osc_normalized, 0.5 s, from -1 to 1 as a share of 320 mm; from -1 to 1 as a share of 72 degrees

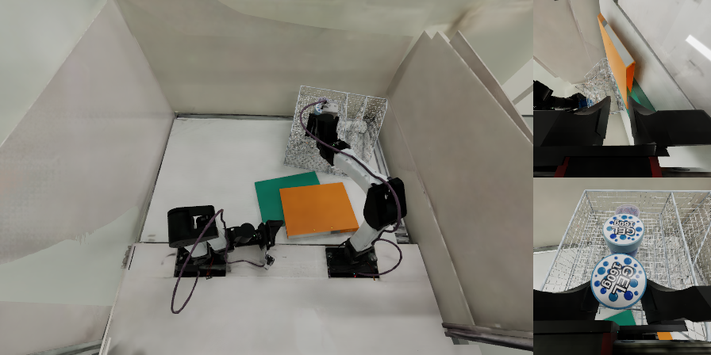R 501 -180 233, 94 -10 -32, -11 -99 -2, 66. L 113 -9 58, 20 -92 -33, -8 32 -94, 33. Camera -164 51 966, 49 -1 -87, 0 -100 1

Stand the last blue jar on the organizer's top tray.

[-0.001, 0.000, -0.001, 0.004, -0.001, 0.005, -1.00, -0.010, -0.026, -0.035, -0.007, -0.002, 0.006, 0.26]
